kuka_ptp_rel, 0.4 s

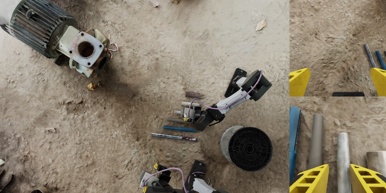R joints 68 99 46 -10 27 43, 205 -8 30, 58 21 -79, 32 -95 -2, 32. L joints 12 76 98 -84 6 12, 272 352 311, 47 0 -88, -2 -100 -1, 94. Camera 422 111 1404, 4 -8 -100, -90 -43 0

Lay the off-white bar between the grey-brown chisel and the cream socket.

R: PTP_REL {A1 0.35, A2 -4.17, A3 2.51, A4 -6.00, A5 0.58, A6 0.29}
R: GRIP(31.3)
